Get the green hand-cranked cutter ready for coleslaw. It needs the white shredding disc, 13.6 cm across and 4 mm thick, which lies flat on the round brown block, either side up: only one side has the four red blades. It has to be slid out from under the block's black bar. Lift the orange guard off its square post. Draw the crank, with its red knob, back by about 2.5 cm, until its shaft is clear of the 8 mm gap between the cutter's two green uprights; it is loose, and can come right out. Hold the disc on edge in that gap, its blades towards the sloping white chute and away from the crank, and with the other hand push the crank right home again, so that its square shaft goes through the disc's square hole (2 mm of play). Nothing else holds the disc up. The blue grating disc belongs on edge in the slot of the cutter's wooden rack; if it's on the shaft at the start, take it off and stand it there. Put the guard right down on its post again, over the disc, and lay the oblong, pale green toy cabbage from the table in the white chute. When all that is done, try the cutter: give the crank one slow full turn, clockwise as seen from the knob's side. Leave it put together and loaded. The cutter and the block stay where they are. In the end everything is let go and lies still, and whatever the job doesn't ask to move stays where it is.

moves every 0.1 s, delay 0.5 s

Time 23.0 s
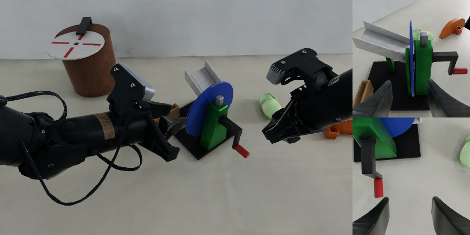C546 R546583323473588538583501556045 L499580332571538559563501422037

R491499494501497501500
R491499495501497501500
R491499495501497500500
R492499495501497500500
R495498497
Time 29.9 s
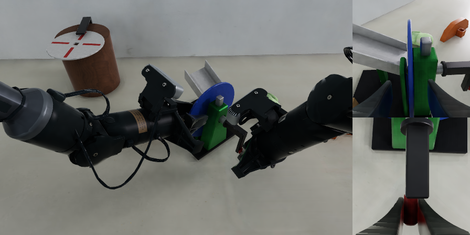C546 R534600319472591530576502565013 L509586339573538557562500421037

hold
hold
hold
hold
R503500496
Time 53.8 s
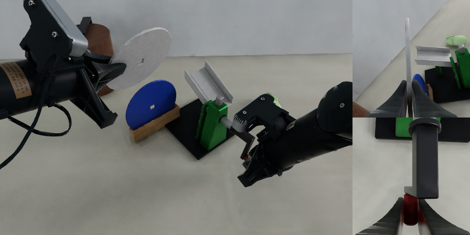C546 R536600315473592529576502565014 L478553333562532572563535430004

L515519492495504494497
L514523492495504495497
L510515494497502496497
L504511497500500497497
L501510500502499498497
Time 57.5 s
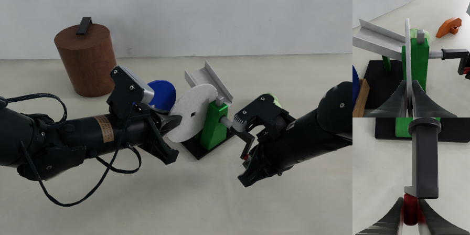C546 R536600316473592529576502565014 L500581331573538557562499421004

L510500506
L510500506
L510501506
L509501506
L509501506
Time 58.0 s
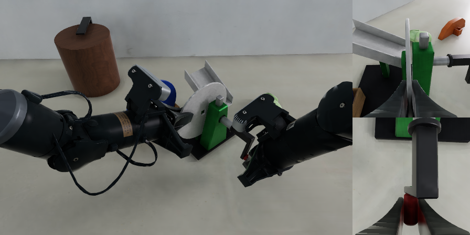C546 R536600316473592529576502565014 L505584336573538557561499421004

L508501505
L506500503
L504499502
L503499502
L502500502
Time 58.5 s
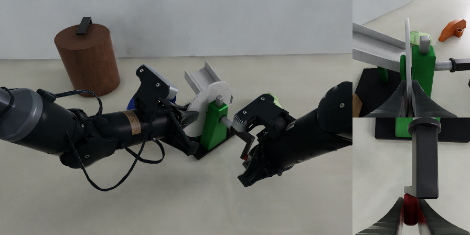C546 R536600316473592529576502565014 L508585338574537557561499421004

L502500501
hold
hold
hold
hold
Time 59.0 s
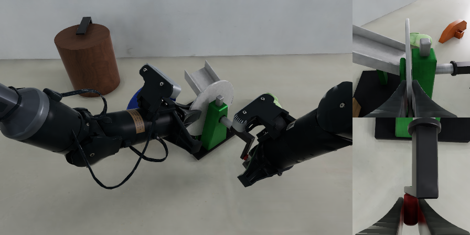C546 R536600316473592529576502565014 L509585339574537557561499421004

hold
hold
hold
L500502500
L500505500
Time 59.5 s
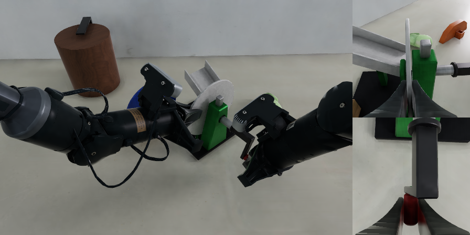C546 R536600316473592529576502565014 L509585339574537557561499421004

R499500501 L500504500
R497499503
R496499505
R495500505 L501498501
R495500504 L501498500
R494500505 L501498500
R495499503 L502498499
R496499503 L502498499
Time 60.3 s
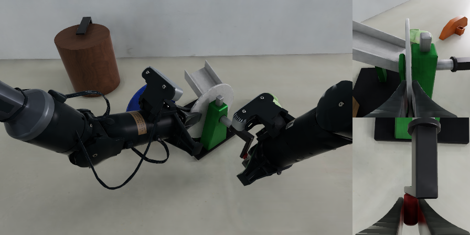C546 R536600316473591530576502565014 L509587339573538556561499421004

R496499503 L502498498
R496499503 L502498499
R496499503 L501498499
R496499503 L501498499
R496499503 L501498499
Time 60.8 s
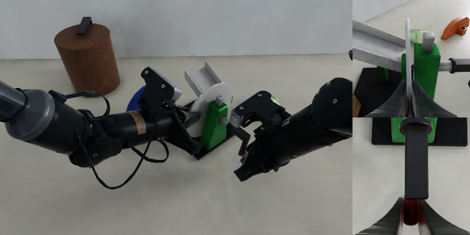C546 R535600318473592529577502564014 L509587339573538557562500421004

R496499503 L501498499
R496499503 L501498499
R496499503 L501498499
R496499503
R496499503
R496499503 L501499499501500499527
R496498503 L501499499501500499527
R496498502 L499501500500500500517
R496499502 L494507502498498503500
R496499503 L493509503497498503500
R496498503 L493508503498498503500
R497498502 L495506502498498502500
R495499505 L497504501
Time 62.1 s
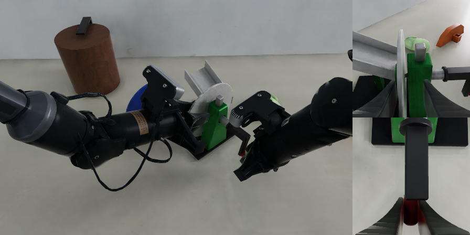C546 R535600318473592529577503564014 L511584338576533556560499420028

R493499507 L497503501
R492498508 L498502501
R491497510
R490496512
R490495514503499500490
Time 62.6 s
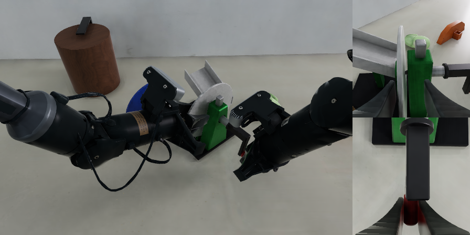C546 R535600318473592529577503564014 L511586338575536556560500420029

R492494513504499500490
R493493513505499501490
R493492513506498501490
R493492513506498501490
R493492513506498501490
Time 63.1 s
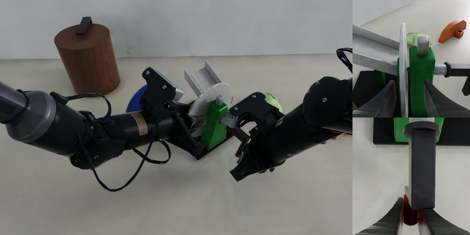C546 R534602318474593526577504564014 L510586338574536557561499421029

R493493513506498500490
R493492513506498500490
R493492513506498501490
R493492513506498501490
R493492513506498501490
R495492510506498501490
R497492507506498501490
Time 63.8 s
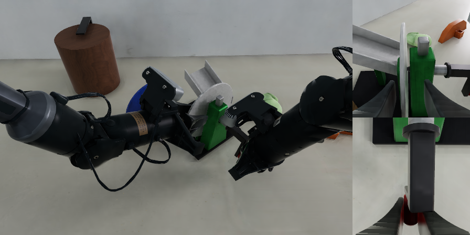C546 R534602318474593525578505563013 L510586339574536557561499421029

R497492507506498500490
R495491505506498500490
R492491503506498500490
R490490502506498501490
R490490501506498501490
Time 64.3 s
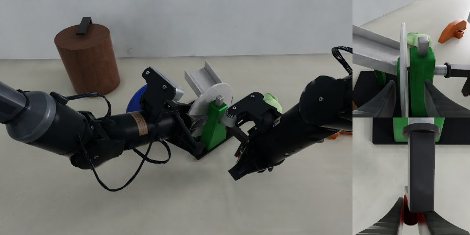C546 R534602318474593525577505563013 L510586339574536557561499421029

R492490503506497501490
R493490504506497500490
R495491505506497500490
R495491505505497500490
R496492506505497501490
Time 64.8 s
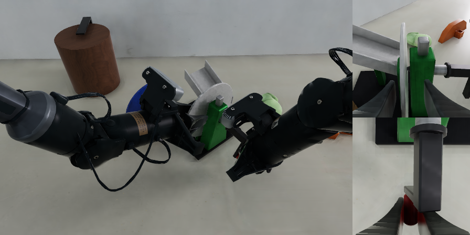C546 R533602317474593525578505562013 L510586339574536557561499421029

R496492506505497501490
R496492506505497500490
R497493506505498500490
R496493506504498501490
R497493506504498501490
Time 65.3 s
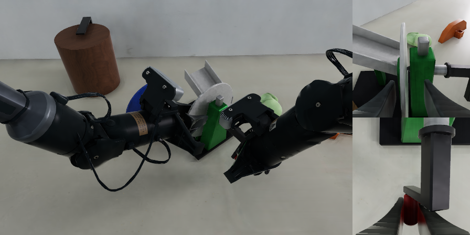C546 R532601316475593525578504562013 L510586339574536557561499421029

R497494506504499501490
R497494506504499501490
R497494506504499501490
R499496509504499501490
R502497510503500501490
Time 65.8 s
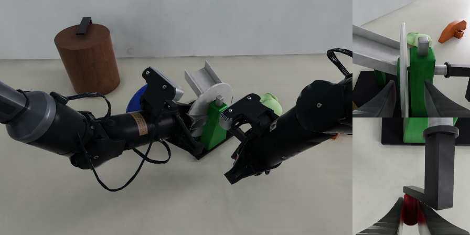C546 R532601316474593526577504564013 L510586339574536557561499421029

R504497512504500500490
R506498514504500500490
R508498516504500500490
R509498517504500500490
R508498516503501500490
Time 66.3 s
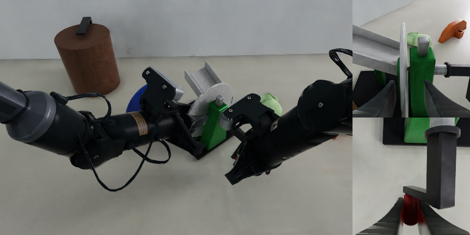C546 R532601316474593526576504564013 L510586339574536557561499421029

R509497516503502499490
R511497517503503500490
R510497517503503500490
R508497516503503500490
R506496514502505501490
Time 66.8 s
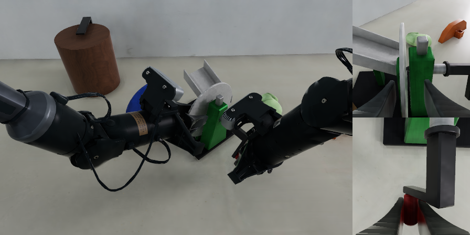C546 R532601317472593525574504567013 L510586339574536557561499421029

R505496514502505501490
R504496513502505501490
R504496512502505501490
R502495510502504501490
R501495510502504501490
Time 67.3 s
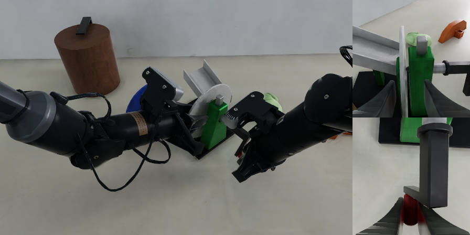C546 R534601318473593525573503568013 L510586339574536557561499421029

R500495508502503501490
R499495508502503502490
R499496507502503502490
R499496507502503502490
R499496507502502501490
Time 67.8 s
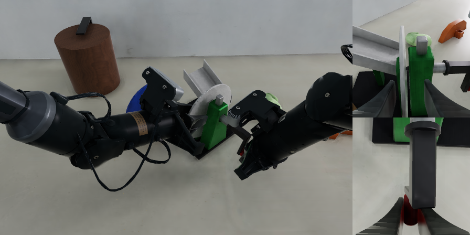C546 R535601319474593526574502567013 L510586339574536557561499421029

R497496508502502501490
R495495509502502501490
R494495511502502501490
R494495511502502501490
R494496509
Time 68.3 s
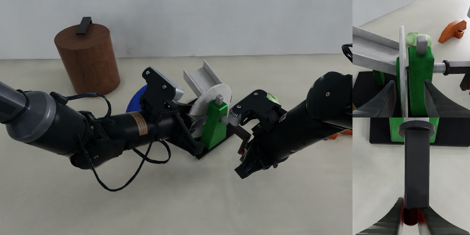C546 R536601319474593526574503567013 L510586339574536557561499421029

R495496507
R495496505
R495496505
R495496505
R495496505
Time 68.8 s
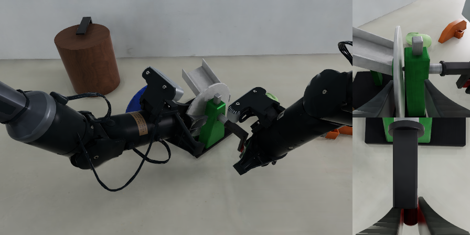C546 R536601321474593527575502566013 L510586339574536557561499421029

R495496505
R495496505
R495496505 L499502502
R495496505 L497503504
R495496505 L496504506500499500500
R495496504 L497504507
R495496504 L499502505
R495496504 L501500503
R495496505 L502497501
R495496505 L503496501
R495496504 L503496501
